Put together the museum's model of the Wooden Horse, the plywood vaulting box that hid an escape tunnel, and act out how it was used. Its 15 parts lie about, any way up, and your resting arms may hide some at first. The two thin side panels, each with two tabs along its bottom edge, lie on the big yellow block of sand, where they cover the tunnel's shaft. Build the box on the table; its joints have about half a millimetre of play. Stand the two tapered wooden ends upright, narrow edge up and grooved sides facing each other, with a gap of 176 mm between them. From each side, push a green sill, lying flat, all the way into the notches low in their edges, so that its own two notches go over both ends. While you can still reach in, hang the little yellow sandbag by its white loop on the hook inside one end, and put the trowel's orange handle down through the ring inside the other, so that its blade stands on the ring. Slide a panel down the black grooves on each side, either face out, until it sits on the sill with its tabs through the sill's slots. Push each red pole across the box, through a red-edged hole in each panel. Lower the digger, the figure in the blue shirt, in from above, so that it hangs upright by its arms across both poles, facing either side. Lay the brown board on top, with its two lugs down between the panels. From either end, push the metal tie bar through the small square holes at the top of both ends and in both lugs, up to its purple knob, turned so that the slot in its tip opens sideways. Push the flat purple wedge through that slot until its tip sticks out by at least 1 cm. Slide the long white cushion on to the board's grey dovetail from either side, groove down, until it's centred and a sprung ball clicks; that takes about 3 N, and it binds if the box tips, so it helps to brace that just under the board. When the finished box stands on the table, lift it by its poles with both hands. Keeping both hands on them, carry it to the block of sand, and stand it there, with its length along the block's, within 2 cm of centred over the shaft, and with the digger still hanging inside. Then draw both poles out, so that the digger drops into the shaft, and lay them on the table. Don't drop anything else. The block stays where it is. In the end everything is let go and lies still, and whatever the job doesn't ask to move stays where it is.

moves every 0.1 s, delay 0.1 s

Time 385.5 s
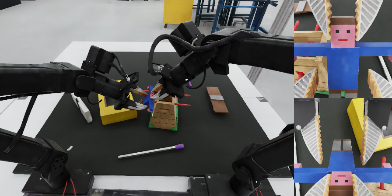C541 R507583346438576517499478597017 L501590348585552512501520402046

L474479489501503499500
L475480489501503499500
R503501499499501499490 L480485490500503500500
R505503498498501497490 L485490490500503499500
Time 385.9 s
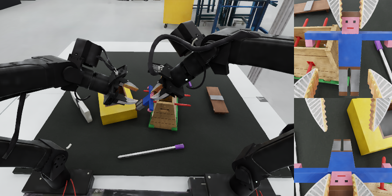C541 R507583346438576517499478597017 L493584349585551514503522403046

R512491502499504491490 L491494490500504499500
R518478507500508485490 L495496491500503499500
R516476508501507487490 L498496492500503499500
R516469510503507487490 L499495493500503499500
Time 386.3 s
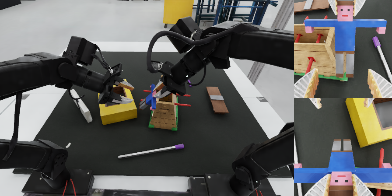C541 R509582347443580518501479598017 L490583348585551514502522402046

R519472509502508484490 L499495494501503498500
R519465513502509482490 L499495494
R517472509502507486490 L499497495
R519475511503508486490 L499498496
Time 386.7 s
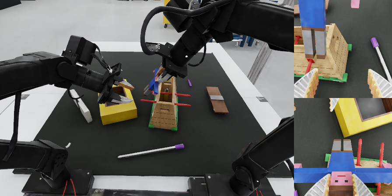C541 R511569353454585527505472596017 L490582347585551512501522402046

R520476513503509484490 L499501498
R517469520505510484490 L499502500
R517482526508512482490 L499502500
R519500529510514480490 L500502500
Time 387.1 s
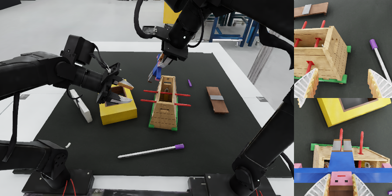C541 R513560359466587535509466593018 L490581346586550512500523403046

R521522527508515479490 L500502500
R520531528508514480490 L500502500
R518530524508512484490 L500502500
R515533524507511485490 L500502500
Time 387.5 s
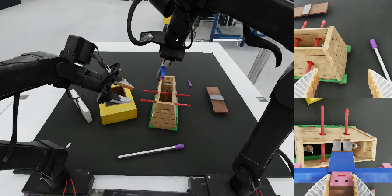C541 R517566366487589543513458590018 L490581346586550512500523403046

R512534525507510486490 L500502500
R508525521506508489490 L500502500
R507526518502506492490
R506526516500504494490
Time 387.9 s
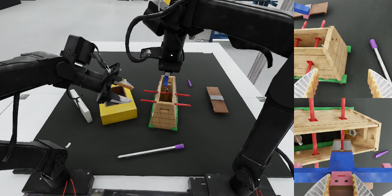C541 R520577371501589546514454588018 L490581346586550512500523403046

R507532514496503496490
R507536512492502497490
R508535512490502498490
R507533510488500500490
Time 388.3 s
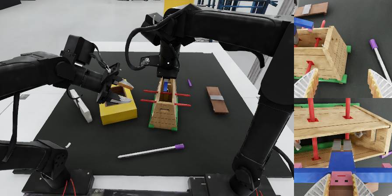C541 R521585374505591542515458589018 L490581346586550512500523403046

R505528507487499500490
R506524505485498500490
R505519505484498501490
R504513505484497502490
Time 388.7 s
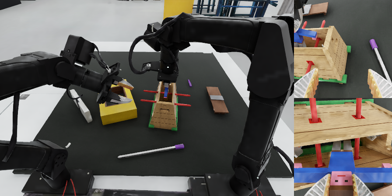C541 R522593376505594533517467593018 L490581346586550512500523403046

R504507505484497502490
R505507502483497502490
R506508501482497502490
R507510500482497501490
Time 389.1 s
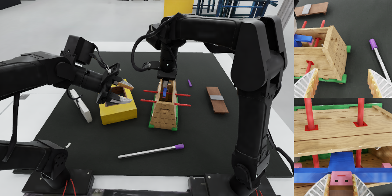C541 R522598381502598520518480596018 L490582346586550512500522403046

R507511500483497501490
R506512501484497501490
R506508497487497501490
R506509495490498501490
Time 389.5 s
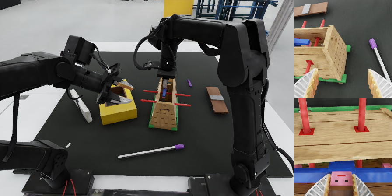C541 R522602384500600509518491598018 L490582346586550511500522403046

R506508493492498500490
R506510494493498500490
R507512496494498499490
R507514496494498499490
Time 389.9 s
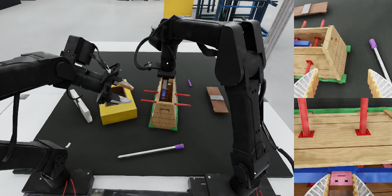C541 R521603384498600507518494598018 L490582346586550511500522403046

R508516496494499499490
R508517495493499498490
R508516495494499498490
R508514495494499498490
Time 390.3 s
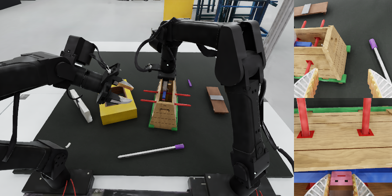C541 R522605384498600506518495598018 L490582346586550511500522403046

R508512495494499499490
R507509496495499499490
R507508496495499499490
R507508495495499499490
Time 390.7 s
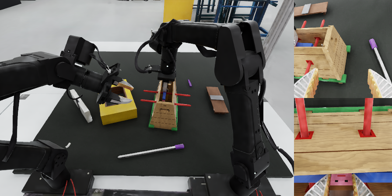C541 R522606384499600505518495598018 L490582346586550511500522403046

R507508495495499499490
R507507495495499499490
R504505496496499499490
R502503495497499499490
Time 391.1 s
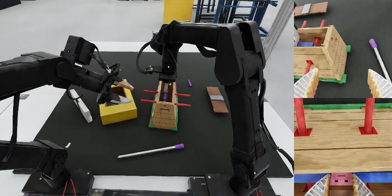C541 R523607384499600503518497598018 L490582346586550512500522403046

R502501495497499499490
R501500495
R501499496
hold
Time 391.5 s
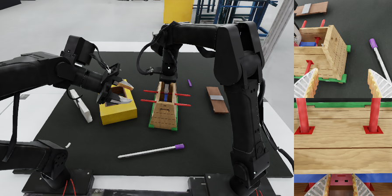C541 R524608383499600501517499599018 L490582346586550512500522403046

hold
hold
R499499502
R499498502
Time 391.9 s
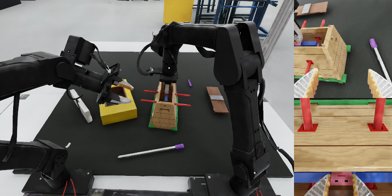C541 R524608382500600500517500599018 L490582346586550512500522403046

R499498502
R499498502
R499498502
R499498502
R499498502
R499498502
R499498502
R499498502
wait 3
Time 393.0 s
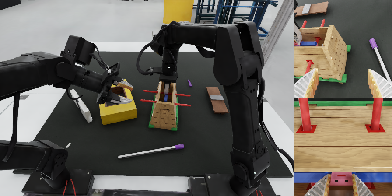C541 R524608383500600500517500599018 L490582346586550512500522403046

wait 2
R499502501
R499503501501500501490
R499506501
R499508501
R499511501
R500513499
R500513498
